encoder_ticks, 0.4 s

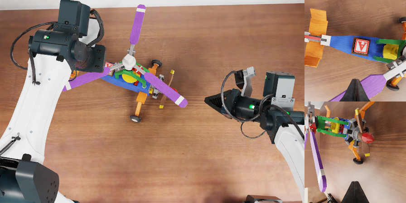R joints -5 75 42 -23 -52 26, 301 -140 173, 42 76 -49, 0 -54 -84, 0. L joints -11 100 97 -63 -1 0, 405 174 227, 40 -7 -92, -17 -98 0, 0. Camera 24 20 904, 36 0 -93, -3 -100 -1
1989,2896,2529,1792,1452,2347,0,1926,3181,3149,1330,2041,2045,0

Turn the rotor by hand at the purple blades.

1989,2896,2529,1792,1452,2347,0,1928,3181,3046,1450,2037,2044,0
